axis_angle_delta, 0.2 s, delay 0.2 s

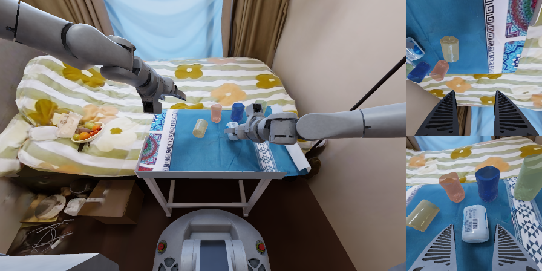R 561 -117 53, 63 19 -75, 10 -98 -17, 87. L 622 158 201, 62 -19 -76, 16 98 -11, 86. Base. Head 0 51. Camera 47 25 631, 65 1 -76, 1 -100 -1

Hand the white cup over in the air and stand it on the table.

right position: -0.1 0.1 -0.9; rotation: -0.26 0.84 0.47 0.2; gripper: 8.8
left rotation: -0.71 -0.41 0.57 0.2; gripper: 8.8
base: 0.0 0.0 0.0
head: 0.0 -0.1
